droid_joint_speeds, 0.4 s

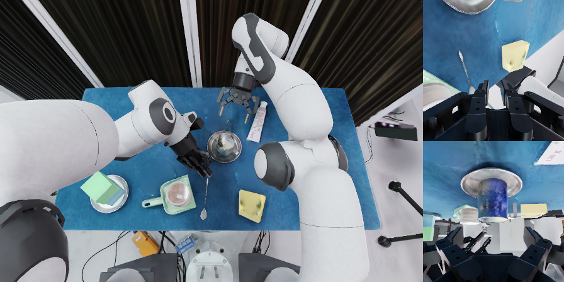R joints 1 78 11 -27 18 50 -12, 558 -98 121, -82 28 -49, -33 -95 0, 85. L joints -2 13 -14 -134 -40 115 -15, 361 4 125, -50 -50 -71, -15 -76 64, 19. Camera 166 -11 845, 39 -1 -92, 0 -100 1

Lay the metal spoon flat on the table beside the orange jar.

[0.00, 0.01, 0.02, 0.01, -0.02, 0.00, 0.01, 0.00, 0.00, 0.01, 0.00, 0.01, 0.00, 0.00, -0.01, 0.78]
